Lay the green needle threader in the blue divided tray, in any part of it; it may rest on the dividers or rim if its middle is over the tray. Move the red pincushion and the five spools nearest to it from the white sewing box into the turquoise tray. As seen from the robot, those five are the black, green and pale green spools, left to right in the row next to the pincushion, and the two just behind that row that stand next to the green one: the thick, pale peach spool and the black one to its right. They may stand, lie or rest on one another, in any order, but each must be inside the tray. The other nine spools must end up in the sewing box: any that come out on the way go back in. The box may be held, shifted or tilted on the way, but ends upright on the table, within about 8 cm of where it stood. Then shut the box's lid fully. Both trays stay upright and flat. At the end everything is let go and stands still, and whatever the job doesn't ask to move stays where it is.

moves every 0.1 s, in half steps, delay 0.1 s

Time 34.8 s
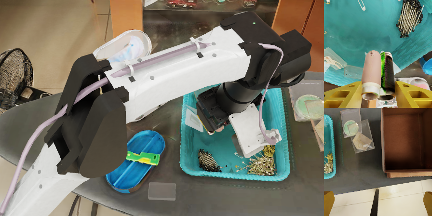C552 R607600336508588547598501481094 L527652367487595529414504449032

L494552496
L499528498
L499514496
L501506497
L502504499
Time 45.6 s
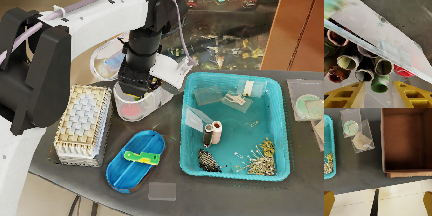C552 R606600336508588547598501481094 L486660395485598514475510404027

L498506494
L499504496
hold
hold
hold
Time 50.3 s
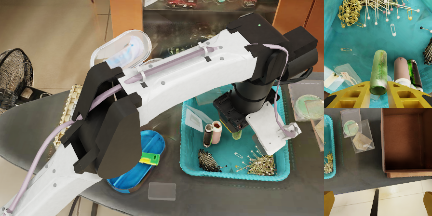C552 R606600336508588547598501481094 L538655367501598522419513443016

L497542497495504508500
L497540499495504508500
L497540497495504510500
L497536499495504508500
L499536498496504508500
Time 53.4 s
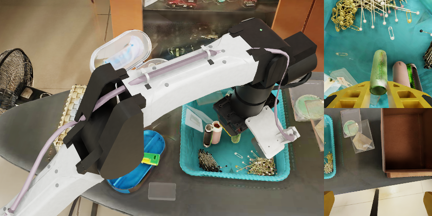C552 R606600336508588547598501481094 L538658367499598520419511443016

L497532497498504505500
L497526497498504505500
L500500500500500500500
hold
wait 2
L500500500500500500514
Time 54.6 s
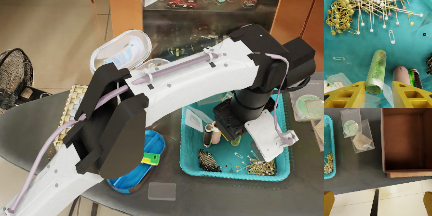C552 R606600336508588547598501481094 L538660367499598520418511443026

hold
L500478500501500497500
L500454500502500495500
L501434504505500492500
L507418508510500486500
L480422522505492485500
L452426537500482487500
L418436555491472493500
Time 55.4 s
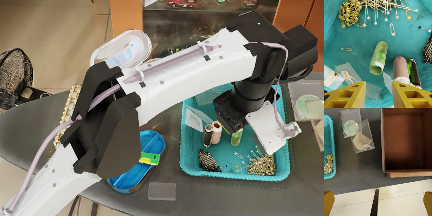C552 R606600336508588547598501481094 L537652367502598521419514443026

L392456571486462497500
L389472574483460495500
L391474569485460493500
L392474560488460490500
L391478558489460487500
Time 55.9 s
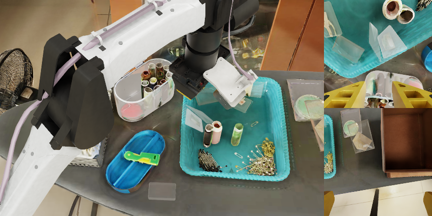C552 R606600336508588547598501481094 L515646383499599512436509424026

L394482560491460486500
L395486563490460484500
L420504548493468486500
L442520534494476489500
L472532510495486493500
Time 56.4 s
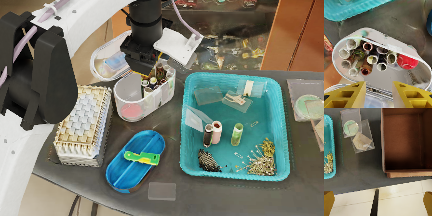C552 R606600336508588547598501481094 L493647396503600506459507409026

L487540500498492494500
L496522495499496496500
L496500495
L499486498
L500486500
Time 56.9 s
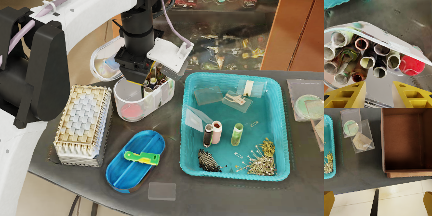C552 R606600336508588547598501481094 L491654397504600504462505408026

L500486500
L500486500
L498486501
L498486501
L498486501
L498488501
L498488501
L498488501
L498488501
L498488501
L498488501
L498488501
L498488501
L498488501
L498490501
L498494501
hold
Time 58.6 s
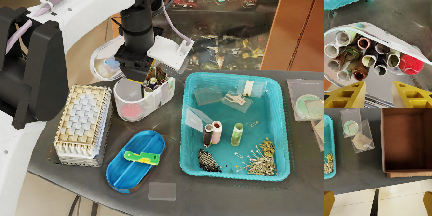C552 R606600336508588547598501481094 L491653397505600505463507407026

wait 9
L498504501
L497510499
L495516498
L495522498
L497524499
L499524498
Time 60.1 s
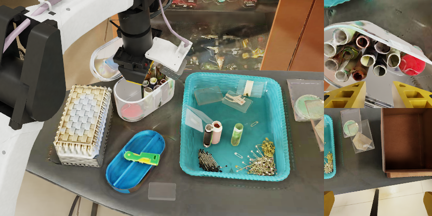C552 R606600336508588547598501481094 L490654397505600506464507407026

L499524498
L499524496
L499518496
L501516497
L502518499
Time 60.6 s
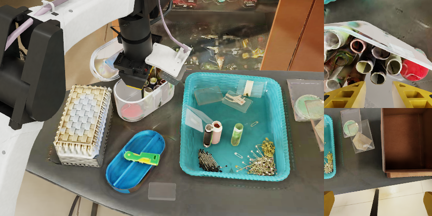C552 R606600336508588547598501481094 L490658397505600505464507407026

L502522499
L501524497
L501518497
L501514496
L501512497
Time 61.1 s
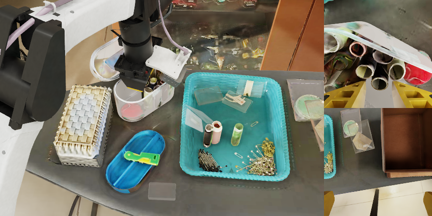C552 R606600336508588547598501481094 L491659397505600506464507407026

L501512497
L501512497
L501512497
L501512497
L501512497
L501512497
L501512497
L501512497
L501512496
L501510497
L501506497
L502506499
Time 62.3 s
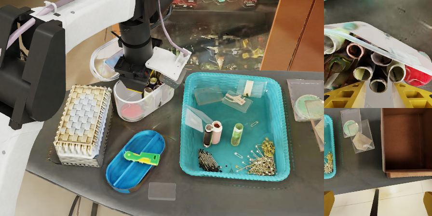C552 R606600336508588547598501481094 L490660397505600506464507407026

L502506499
L502506499
L502504499
L502506499
L502506499
L502506499
L502504499
L502506499
L502504499
L501506497
L502504499500500500485
L501506497500500500485
L501504497498500501492
L501504497498500501495
L501504497498500501495
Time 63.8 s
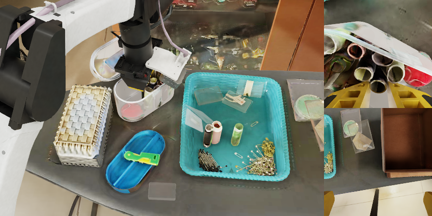C552 R606600336508588547598501481094 L491660397505600506464507407016

L501504497498500501495
L501504497498500501505
L501504497
L501504497
L501504497
L502504499
L502504499
L502504499
hold
L502504499
L502504499
L502504499
L502504499
L502504499
L502504499
L502504499
hold
L502504499
hold
hold
L502504499
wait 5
L499486503
L498470505
L502450510
L504442516
L501434515
L499432515
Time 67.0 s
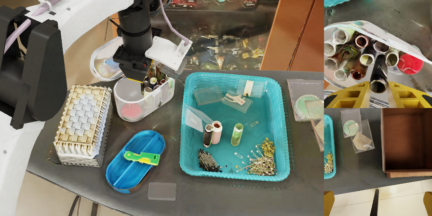C552 R606600336508588547598501481094 L490652396505600504464506407016

L501426515508500497500
L504422516511500494500
L529442498512500493500
L556464484511502494500
L586490460507500495500
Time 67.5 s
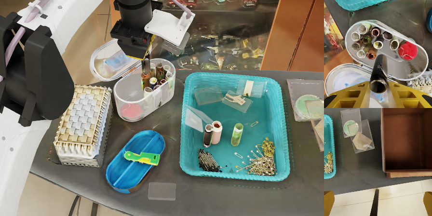C552 R606600336508588547598501481094 L492637397507599508464510407016

L612498446506500494500
L617510441506498494500
L614516444506494494500
L608522446506492494500
L606528447504492494500
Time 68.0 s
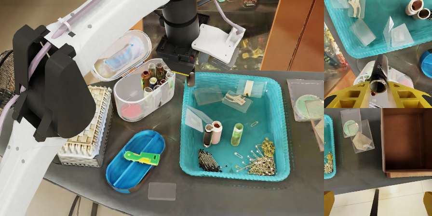C552 R606600336508588547598501481094 L516636385515598512462517409016

L583544459502492499500
L563554473501492504500
L533566492499492509500
L512576504497492514500
L502578510495494515500
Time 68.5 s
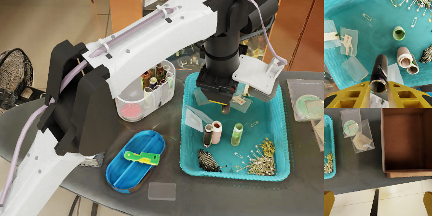C552 R606600336508588547598501481094 L531646376515598510463515408016

L500574511497498514500
L502556510500498511500
L502542510501500508500
L502526510
L502514510
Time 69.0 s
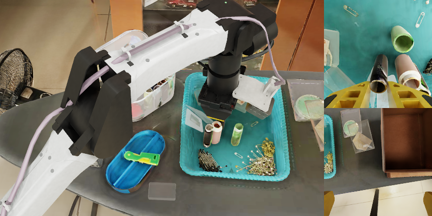C552 R606600336508588547598501481094 L531659376506600504464506407016

L502502510
L502502510
L502502510
L502502510
L502502510
L502500510
L501502508
L503502508
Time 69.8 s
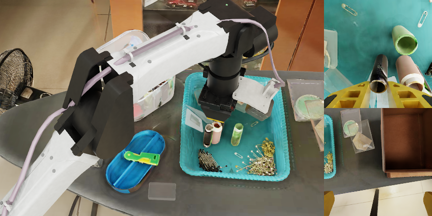C552 R606600336508588547598501481094 L531660376506600505464506407016

L500502506
L500502506
L499502504
L500502506
L499502504
L499502504
L499502504
L499502504
L499502504
L499502504
L499502504
L499502504
hold
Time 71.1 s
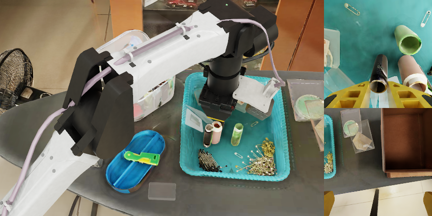C552 R606600336508588547598501481094 L531660377506600506464508407016

hold
hold
hold
L502502499500500500514
L502502499500500500511
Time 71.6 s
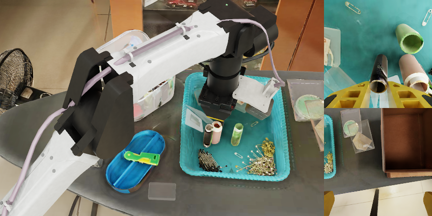C552 R606600336508588547598501481094 L531660377505600506464508407018

L502502499500500500506
hold
hold
hold
L502478499503500497500
L503454501505500492500
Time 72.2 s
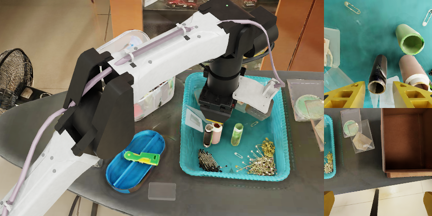C552 R606600336508588547598501481094 L531660377505600506464508407027

L501434502509500488500
L499416503510500486500
L474404511505502483500
L452398520498502484500
L417410528486504484500
L389430540479504482500
L380442545479506476500
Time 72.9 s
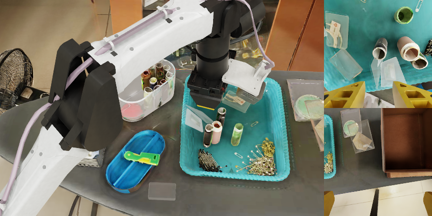C552 R606600336508588547598501481094 L524651381510599504465507407027

L380450533478510474500
L387458524478514470500
L394464519481516466500
L419482510485516469500
L444494503490514474500
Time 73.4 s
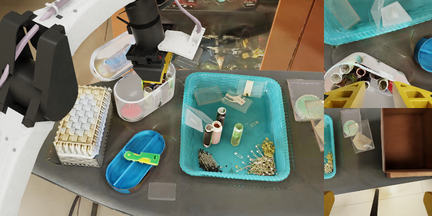C552 R606600336508588547598501481094 L498648392521597490466497406027

L474508492494512479500
L491516488498510484500
L498498484500508487500
L497478486500504489500
L498466490502504489500
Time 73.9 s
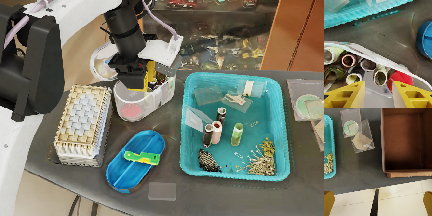C552 R606600336508588547598501481094 L493657392526595483462494408027

L497464492503502490500
L497464492503502490500
L497464492503500490500
L495464493503500490500
L497464492503500490500
L497464492503500490500
L495466493503500490500
L495466493503500490500
L495466491503500490500
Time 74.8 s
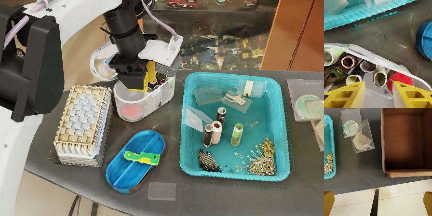C552 R606600336508588547598501481094 L493657392527595483461495408027

L495466491503500490500
L495464493503500490500
L495464493503500490500
L495466493503500490500
L495466493504500492500
L495466493502500493500
L495466493502500493500
L495466493504500492500
L496466495503500490500
L495466493502500493500
L495466493502500493500
L496466495503500490500
L496466495503500490500
L495466493504500492500
L495466493502500493500
L495466493502500493500
L496466495504500492500
L495470493503500490500
L494476489504502492500
L493482486502502493500
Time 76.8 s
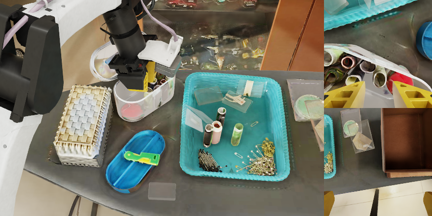C552 R606600336508588547598501481094 L493657392527595484461495408027

L493480486502502493500
L493480488502502493500
L497480491503500490500
L497482492503500490500
L497484491504500492500
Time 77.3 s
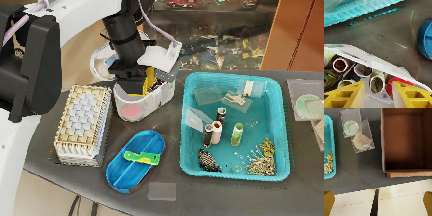C552 R606600336508588547598501481094 L493660391527595483460495408027

L497478491502500493500
L497480491502500493500
L497482492502500493500
L498488494500500494500
L497488492500500494500
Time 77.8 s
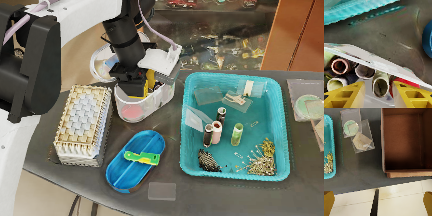C552 R606600336508588547598501481094 L493662392528595485460497408027

L497488492500500494500
L497488491498500494500
L500500500500500500500
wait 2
L496500501
L496498501500498500483
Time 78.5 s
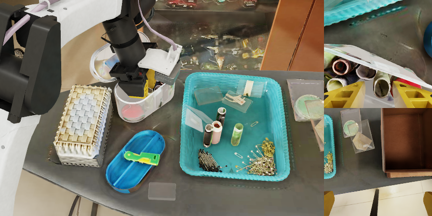C552 R606600336508588547598501481094 L493662392528595485460497408027

L496498501500498500483
L496498501500500500492
hold
hold
hold
L498498501499498498506
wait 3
L497482503
L494468506
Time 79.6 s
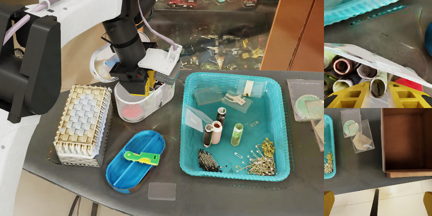C552 R606600336508588547598501481094 L493662392528595486460498408015

L493448511
L492440513
L491432512
L491428512
L497422510507500495500
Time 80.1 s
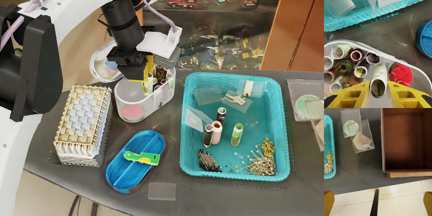C552 R606600336508588547598501481094 L493650393528595485461497408015

L501418508514502493500
L529438492509494495500
L556454478503488497500
L589472459497480499500
L616490445494474500500
